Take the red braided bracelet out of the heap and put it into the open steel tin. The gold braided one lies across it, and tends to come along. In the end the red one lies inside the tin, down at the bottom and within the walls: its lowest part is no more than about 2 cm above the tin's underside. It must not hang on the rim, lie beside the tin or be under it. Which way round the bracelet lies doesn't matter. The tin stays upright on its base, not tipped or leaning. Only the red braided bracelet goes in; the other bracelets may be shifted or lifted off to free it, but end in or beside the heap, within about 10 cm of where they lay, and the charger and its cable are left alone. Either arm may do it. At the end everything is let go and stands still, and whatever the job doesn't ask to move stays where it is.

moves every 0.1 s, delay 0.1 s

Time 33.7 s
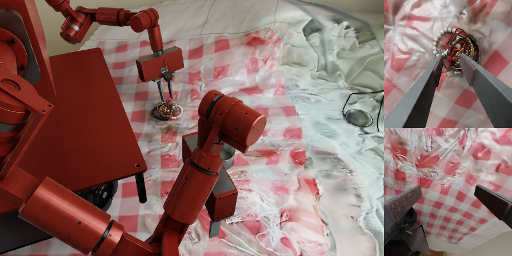C544 R508671359499600498539499408094e487642320 L477714512515597481418502443024e401648543

L501510501
L500508499
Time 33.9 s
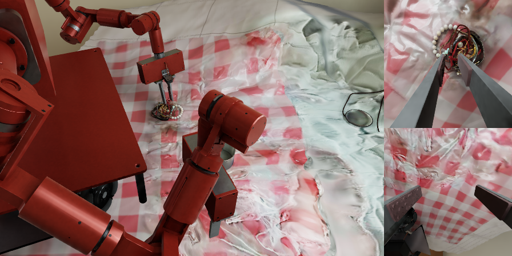C544 R508671359499600498539499408094e487642320 L477716512514597481417501444022e401648543

L500507499
L500507500
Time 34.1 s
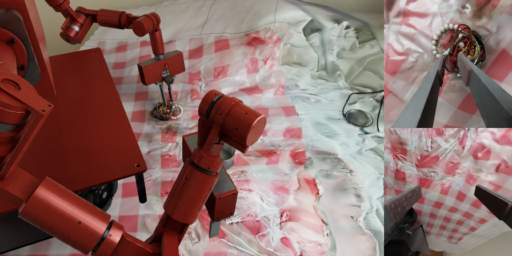C544 R508671359499600498539499408094e487642320 L477718512515597481417501444022e401648543

L500506500
L500504500
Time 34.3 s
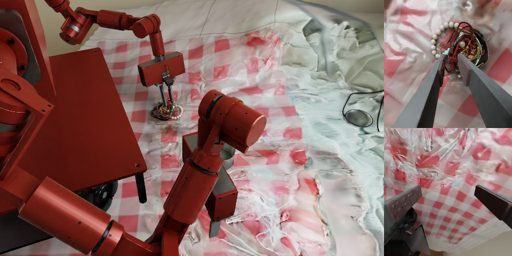C544 R508671359499600498539499408094e487642320 L477719512515597481417501444022e401648542

L500502500500500500479
L500501500500500500479
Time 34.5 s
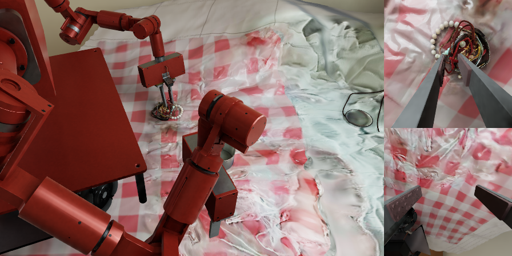C544 R508671359499600498539499408094e487642320 L477719512515597481417501444005e401648542

hold
hold
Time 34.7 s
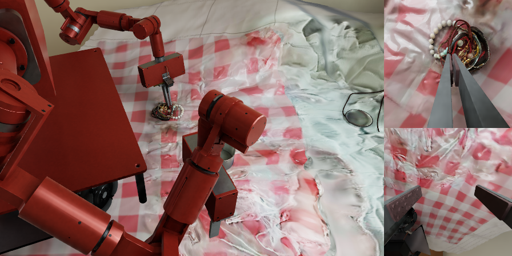C544 R508671359499600498539499408094e487642320 L477719512515597481417501444001e401648542

hold
hold
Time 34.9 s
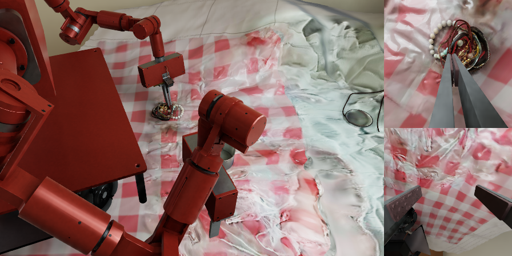C544 R508671359499600498539499408094e487642320 L477719512515597481417501444001e401648542

L503499502500497500500
L506499503500495500500
L508498503500494500500
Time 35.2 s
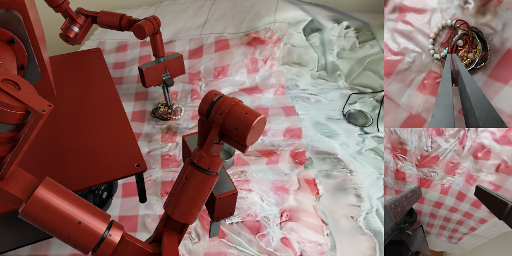C544 R508671359499600498539499408094e487642320 L478720512515597481419501442001e401648542

L509497504500493500500
L508494504500496499500
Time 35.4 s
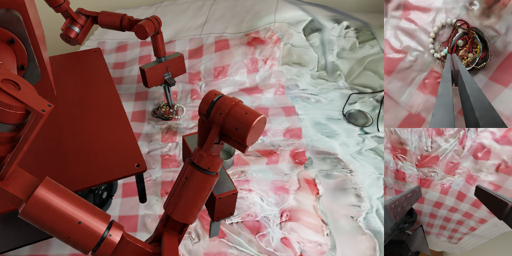C544 R508671359499600498539499408094e487642320 L480719513516597482422501437001e402648541

L507492504
L506486503
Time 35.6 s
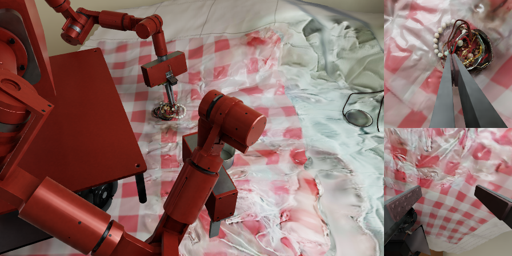C544 R508671359499600498539499408094e487642320 L482718514517597482423502436001e403647541

L504480502
L502468501
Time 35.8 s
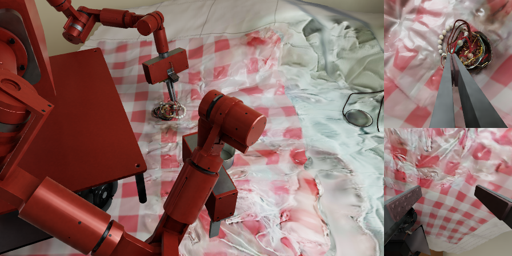C544 R508671359499600498539499408094e487642320 L482714514517597482423502437001e404646542

L501457500
L501474501
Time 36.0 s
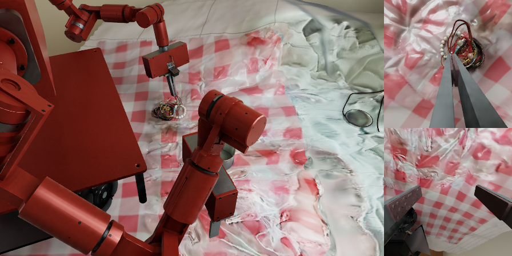C544 R508671359499600498539499408094e487642320 L483704514517597482423502437001e406644543

L501495501
L499500500
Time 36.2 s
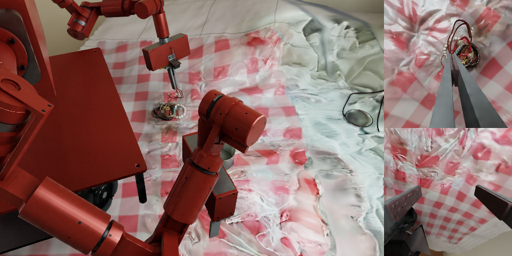C544 R508671359499600498539499408094e487642320 L484702514518597482423503437001e406643544

hold
hold
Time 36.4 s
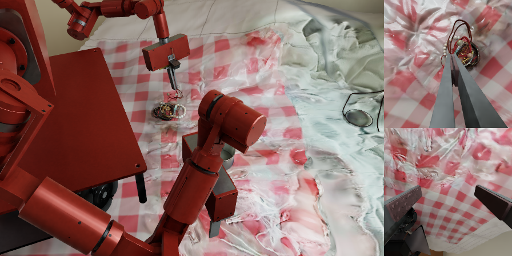C544 R508671359499600498539499408094e487642320 L483702514518597482423502437001e406643544

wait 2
L501500499500501500500e502499499
L503501497500503499500e503499498
L505500493500506498500e503499497
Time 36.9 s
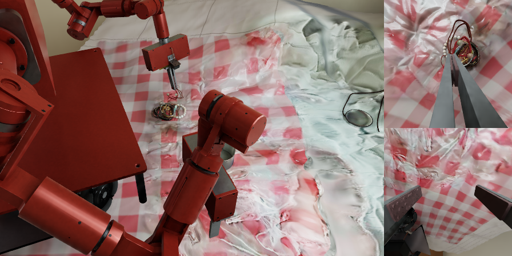C544 R508671359499600498539499408094e487642320 L483702514517597482422503437001e407643543

L507500489500510497500e505498496
L510501485500512496500e506497496
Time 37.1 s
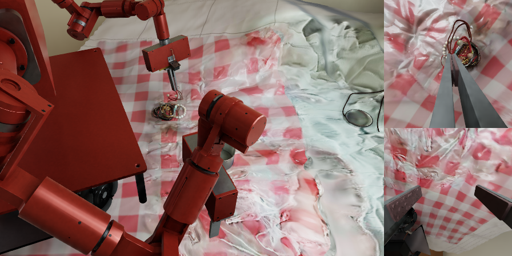C544 R508671359499600498539499408094e487642320 L485703512518597481418504443001e407643543

L512501482500514495500e507497495
L513500480500517494500e507497493
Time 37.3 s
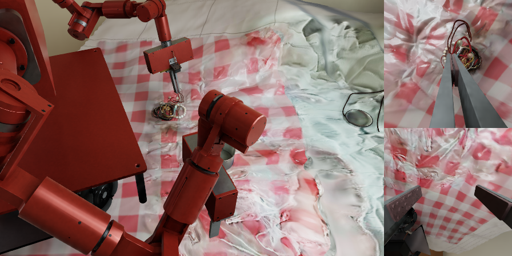C544 R508671359499600498539499408094e487642320 L487703508519596479412507453001e409643542

L514499478501519493500e508497492
L516499475501520492500e509496492
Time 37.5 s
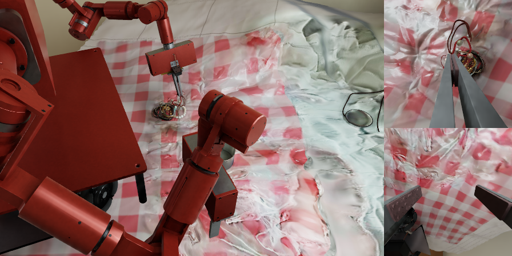C544 R508671359499600498539499408094e487642320 L490703504521595477407512466001e411642540

L517499473501521491500e509496492
L517498472501523490500e509496491
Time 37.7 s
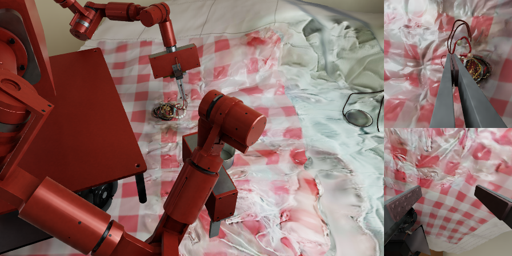C544 R508671359499600498539499408094e487642320 L494703498523594474403519482001e413641538

L517498472502524489500e509495491
L518497471502524488500e510495491
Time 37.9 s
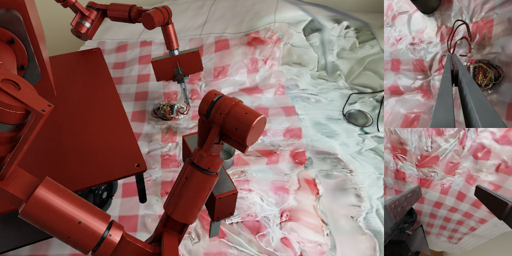C544 R508671359499600498539499408094e487642320 L498702492526592470404528501001e415640536

L518496470502524487500e510494490
L518495469503524487500e510494489
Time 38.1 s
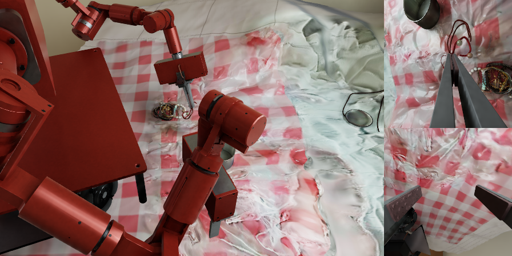C544 R508671359499600498539499408094e487642320 L502702485529590467409537520001e417639534

L517495470504524486500e511493488
L517495471504524486500e510493489
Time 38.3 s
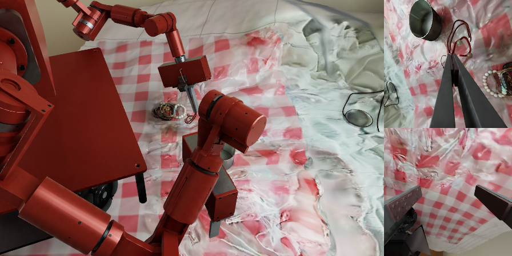C544 R508671359499600498539499408094e487642320 L506701478532588464419545537000e419637532

L517495472505523486500e511492488
L517493472505523485500e510492489
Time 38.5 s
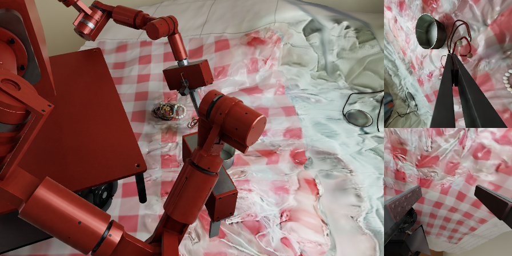C544 R508671359499600498539499408094e487642320 L510700472534585461433551553000e421636529

L515493474505522485500e509493489
L514492475506520485500e508493489
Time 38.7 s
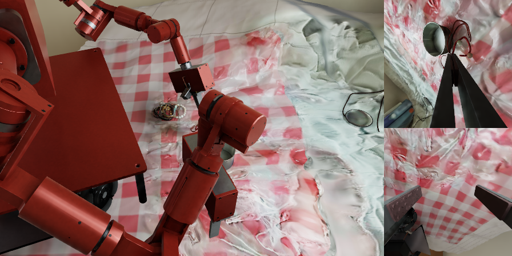C544 R508671359499600498539499408094e487642320 L513698466537583458449556566000e423634527

L514493476506519486500e508492489
L513493479506518487500e508492490
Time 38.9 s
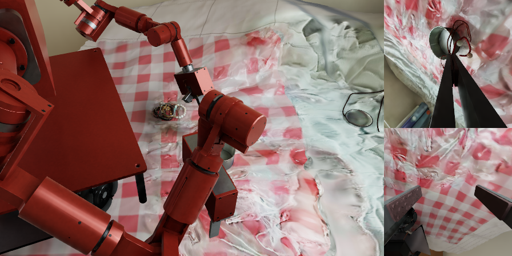C544 R508671359499600498539499408094e487642320 L516697461540581457466557575000e425633525

L512492481506517487500e507493491
L511493482505515488500e506494492
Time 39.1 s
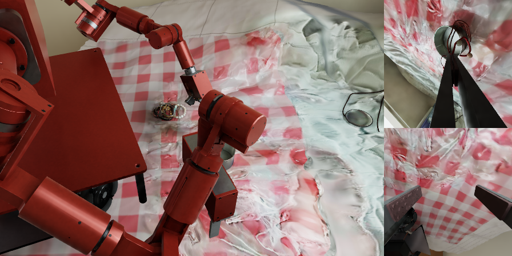C544 R508671359499600498539499408094e487642320 L519695457542579455483556581000e426631523

L510494484505513489500e505494493
L508494487505512490500e504495494
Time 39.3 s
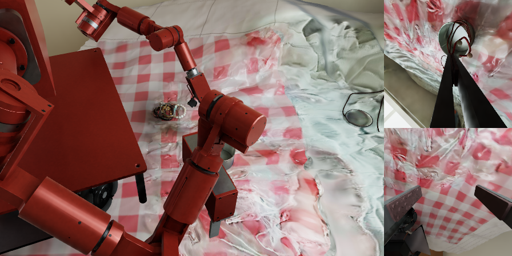C544 R508671359499600498539499408094e487642320 L521694453543577454496553585000e428630521

L507495489504510492500e503496495
L506496492503507493500e502497496
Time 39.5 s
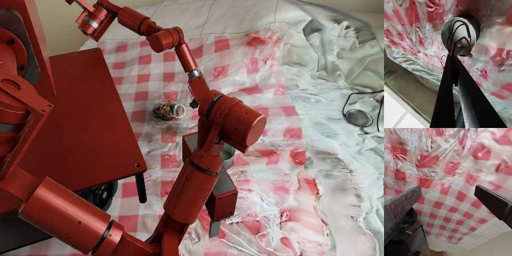C544 R508671359499600498539499408094e487642320 L522693451544576453506550586000e428629520

L504497494502505495500e501498498
L502499497501503497500e501498498
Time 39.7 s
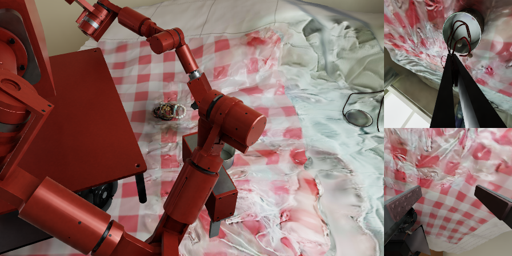C544 R508671359499600498539499408094e487642320 L523692450546575452511549587000e429629520

L501499499e500499499
hold
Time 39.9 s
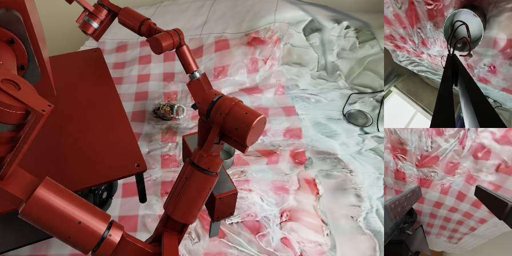C544 R508671359499600498539499408094e487642320 L523692449546574452512549587000e429628519

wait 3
L501505500e501499497
L501518499e500501491
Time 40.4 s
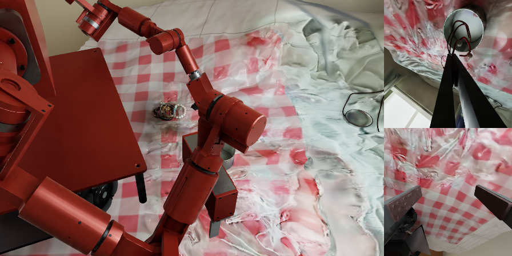C544 R508671359499600498539499408094e487642320 L524692449547574452513548586000e429628519

L501532499e499503484
L499539500e499503481
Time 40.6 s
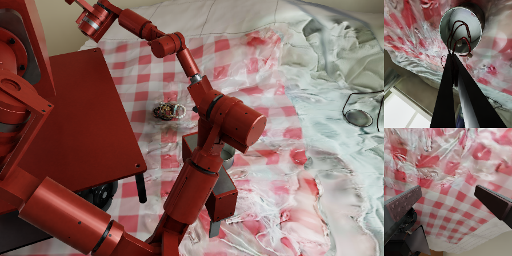C544 R508671359499600498539499408094e487642320 L524700450546574452513548587000e429629516

L497535501e498503483
L496523501e499502488
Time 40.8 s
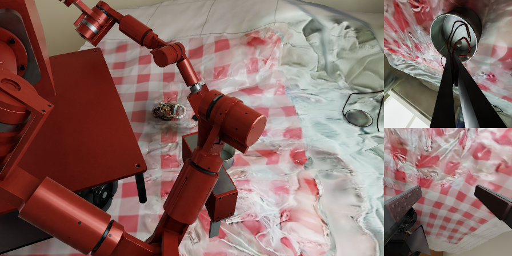C544 R508671359499600498539499408094e487642320 L524708450546575452513548587000e428630513

L498509500e500500494
hold
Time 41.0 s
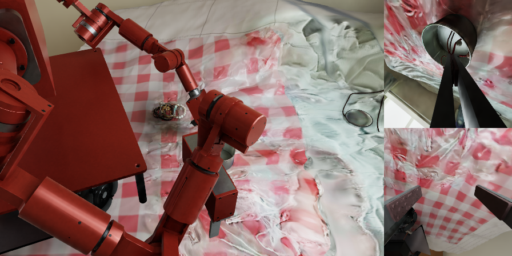C544 R508671359499600498539499408094e487642320 L523711451546575452513548587000e428630512

hold
hold
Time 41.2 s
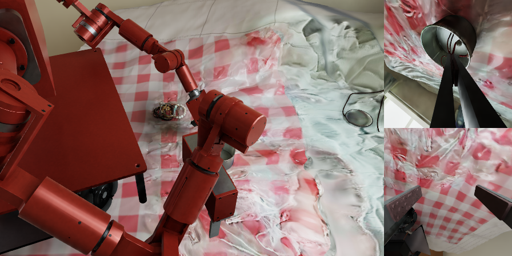C544 R508671359499600498539499408094e487642320 L523711451546575452513548587000e428630512

hold
L500500500500500500516
L500499499500500500516
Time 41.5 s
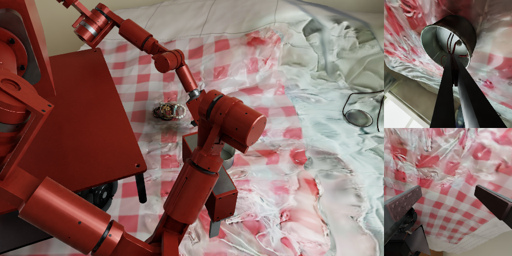C544 R508671359499600498539499408094e487642320 L523711451546575452513548587010e428630512

L500500500500500500506
hold
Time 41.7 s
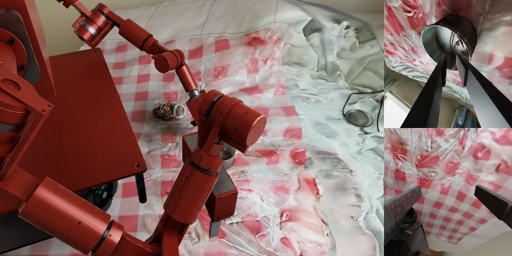C544 R508671359499600498539499408094e487642320 L523710451546575452513548587017e428630512

hold
hold
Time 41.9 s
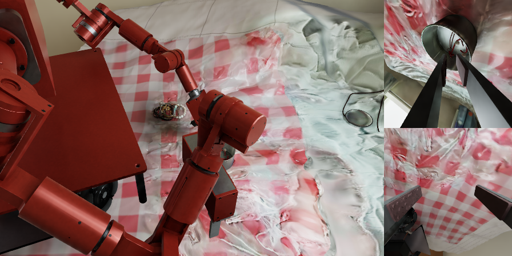C544 R508671359499600498539499408094e487642320 L523710451546575452513548587017e428630512

L500483500
L499466501
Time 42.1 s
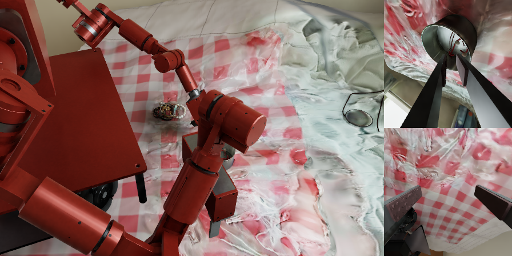C544 R508671359499600498539499408094e487642320 L522707449546574451512549586017e428630514

L493465509
L487469516e486515523
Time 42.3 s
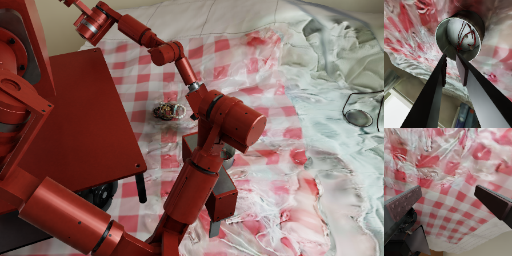C544 R508671359499600498539499408094e487642320 L521699450546574451513549586017e426632519

L492484511e489513508
L498499504
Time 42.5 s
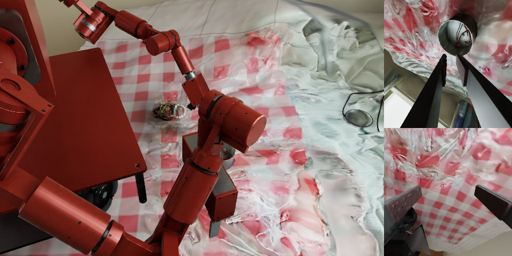C544 R508671359499600498539499408094e487642320 L520694453547574452513548586017e425634523

hold
hold
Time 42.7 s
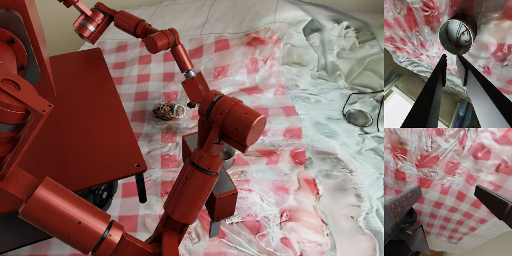C544 R508671359499600498539499408094e487642320 L520694453547574452513548586017e424634523

hold
hold
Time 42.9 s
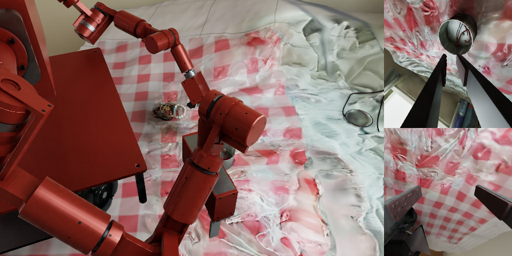C544 R508671359499600498539499408094e487642320 L520694453547574452513548586017e424634523

hold
hold
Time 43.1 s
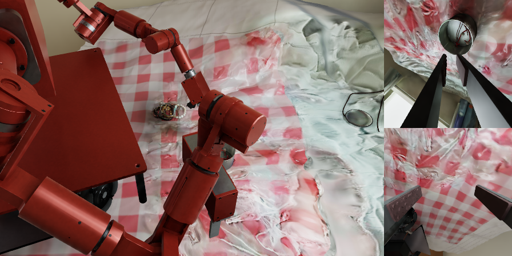C544 R508671359499600498539499408094e487642320 L520694453547574452513548587017e424634523

hold
hold
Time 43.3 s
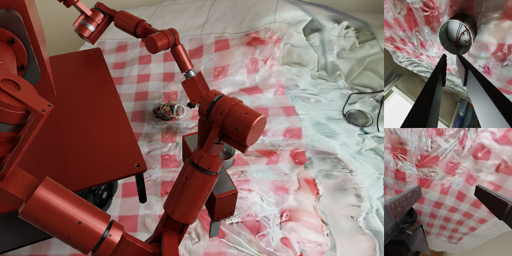C544 R508671359499600498539499408094e487642320 L520694453547574452513548587017e424634523

hold
hold
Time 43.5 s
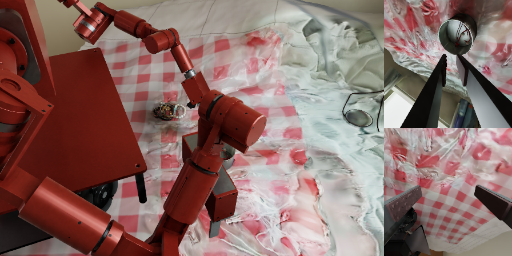C544 R508671359499600498539499408094e487642320 L520694453547574452513548587017e424634523

hold
hold
